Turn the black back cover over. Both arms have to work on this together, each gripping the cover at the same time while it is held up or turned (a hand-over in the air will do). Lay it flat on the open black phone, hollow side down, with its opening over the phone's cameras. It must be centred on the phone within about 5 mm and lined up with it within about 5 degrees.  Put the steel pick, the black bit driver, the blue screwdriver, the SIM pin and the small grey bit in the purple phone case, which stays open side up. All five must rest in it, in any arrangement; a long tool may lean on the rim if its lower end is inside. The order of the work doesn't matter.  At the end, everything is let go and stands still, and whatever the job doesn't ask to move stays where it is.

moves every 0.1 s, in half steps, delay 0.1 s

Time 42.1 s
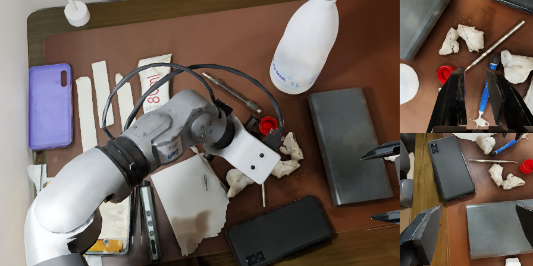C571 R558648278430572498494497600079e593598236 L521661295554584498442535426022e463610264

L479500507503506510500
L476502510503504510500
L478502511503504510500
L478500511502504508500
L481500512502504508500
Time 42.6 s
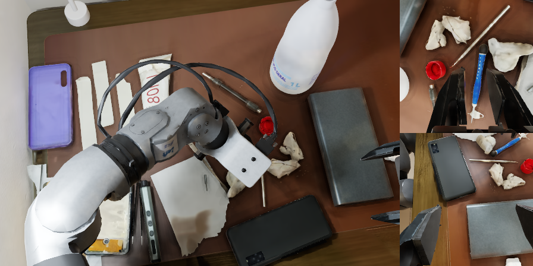C571 R558648278430572498494498600079e593597237 L517663295548588495435531431022e463610264

L482500510502504508500
L485498511504500505500
L491494511
L494492513
L495492512
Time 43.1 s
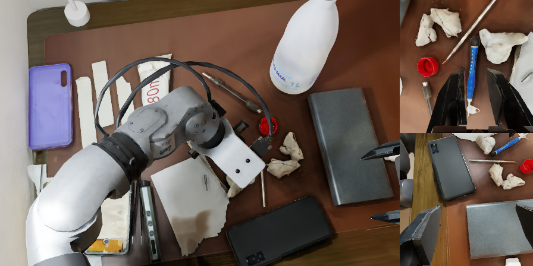C571 R558648278430572498494497600079e592597237 L514665295543590494431529433022e464610265

L495492512
L495492512
L497492511
L498494507
L499496504
hold
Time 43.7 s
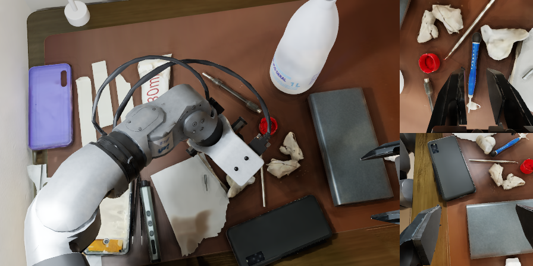C571 R558648278430572498494497600079e592597237 L514664296543590495432529433022e464609265

hold
hold
L501512504501504502500
L501526508502506506500
L499536511502506506500
L494542508502506506500
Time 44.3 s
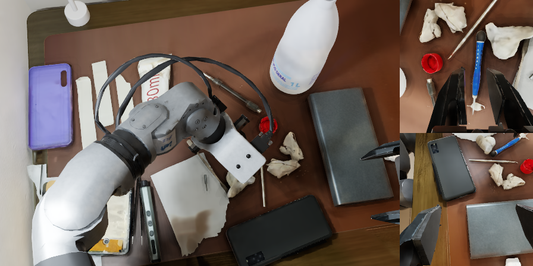C571 R558648278430572498494497600079e592597237 L515665297543590496431530434022e466610265

L494536506501504504500
L493530504
L492526502
L494526502
L494520500
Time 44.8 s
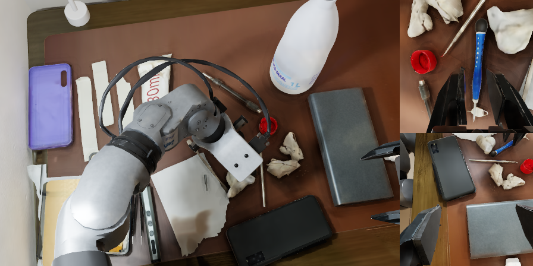C571 R558648278430572498494497600079e592597237 L514671300542591496429530436022e471614265

L495514497
L494510494499502504478
L498510492497502503478
L498510492497502503492
L498508492497502503493
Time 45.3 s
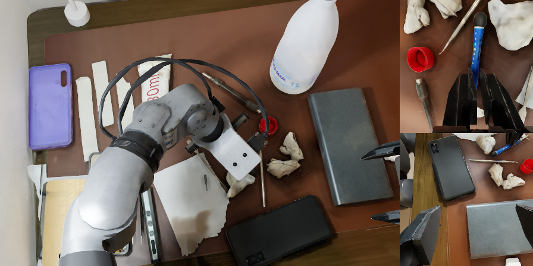C571 R558648278430572498494497600079e592597237 L514672300542591497429530436008e473614265

L498508492497502503493
L496508493499500503493
L496504495
L498500494
L498484494
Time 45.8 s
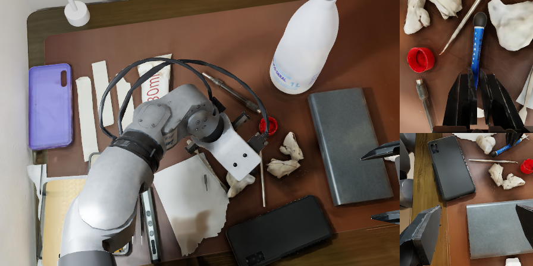C571 R558648278430572498494497600079e592597237 L514672300542591497429530436008e472614265

L498468494
L504444499
L511428503
L513446502
L513470500
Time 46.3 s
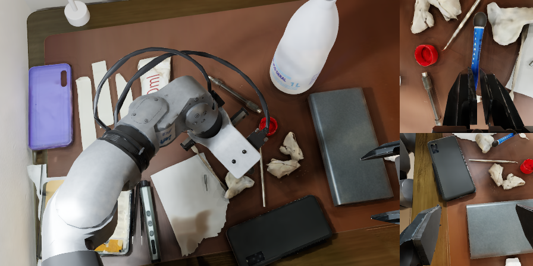C571 R558648278430572498494497600079e592597237 L512665299538592496428527436008e468610266

L511484501
L508484506
L508484506
L508484506
L506488504
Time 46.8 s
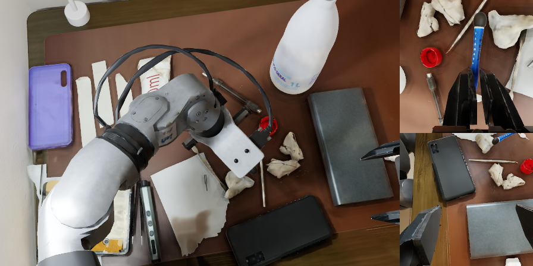C571 R558648278430572498494497600079e592597237 L513663299539592495428527436008e467609266

L503494503
L501496502
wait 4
L504490513500486494493
L507482527502470487493
L506476538503458484493
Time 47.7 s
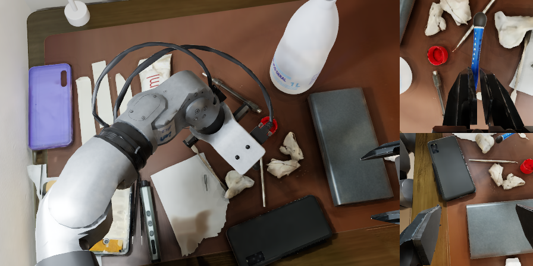C571 R558648278430572498494497600079e592597237 L514661301543590498432530433008e466608266

L506476538503456482493
L502476539503456482493
L498476540503456484493
L490478541503456484493
L484480541504454486493
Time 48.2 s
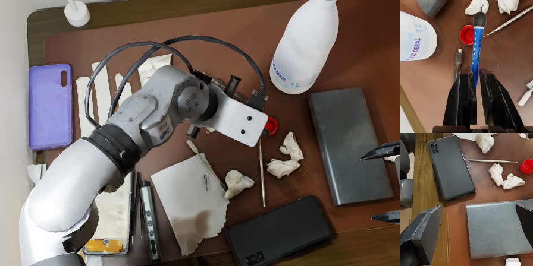C571 R558648278430572498494497600079e592597237 L514655310552584517462540417008e462607265

L476480543504454486493
L472482543504454486493
L465484543505454488493
L460486540505454488493
L454488540505454490493
